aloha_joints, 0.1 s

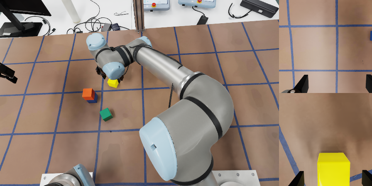R joints 123 -40 61 -112 -91 52, 599 170 45, 0 0 -100, -33 -94 0, 88. L joints -56 -84 -97 -88 90 34, 447 513 330, 0 1 -100, 1 -100 -1, 88. Camera 156 -21 808, 42 4 -91, -2 -100 -6
[-0.977, -1.461, -1.701, -1.540, 1.572, 0.589, 1.00, 2.150, -0.695, 1.061, -1.950, -1.583, 0.915, 0.99]

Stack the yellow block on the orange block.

[-0.977, -1.461, -1.701, -1.540, 1.572, 0.589, 1.00, 2.149, -0.695, 1.062, -1.950, -1.583, 0.914, 1.00]
